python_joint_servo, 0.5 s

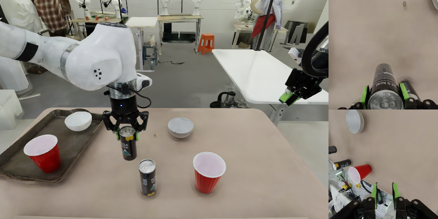R joints 11 -11 -29 -116 23 91 -29, 454 -447 251, -9 53 -84, 14 -83 -54, 30. L joints -26 -9 -16 -128 -2 120 -39, 377 83 150, 0 1 -100, 0 -100 -1, 53. Camera -90 -35 569, 83 0 -55, 0 -100 1
right.servo_j([0.200, -0.185, -0.502, -2.019, 0.406, 1.588, -0.507])
right.gripper.move(0.030)
left.servo_j([-0.447, -0.149, -0.281, -2.236, -0.027, 2.099, -0.687])
left.gripper.move(0.053)

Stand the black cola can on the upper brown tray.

left.servo_j([-0.394, -0.252, -0.189, -2.263, -0.039, 2.023, -0.536])
left.gripper.move(0.013)
